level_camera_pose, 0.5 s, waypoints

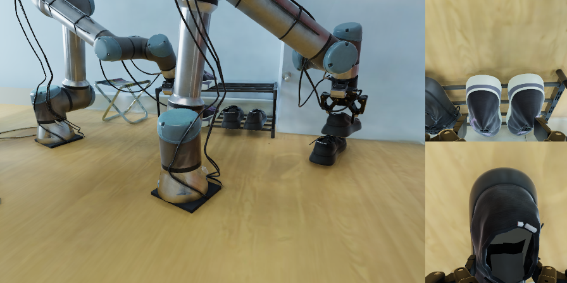R 460 268 867, 24 93 27, -79 3 61, 69. L -126 247 1113, 19 77 62, -95 0 30, 87. Camera 426, 0 38 93, 100 1 0
R615567467524593527421503561069 L469562528519577562405500530087

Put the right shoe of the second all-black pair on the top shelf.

R558540478520596520416507553029 L469562528519577562405499530088
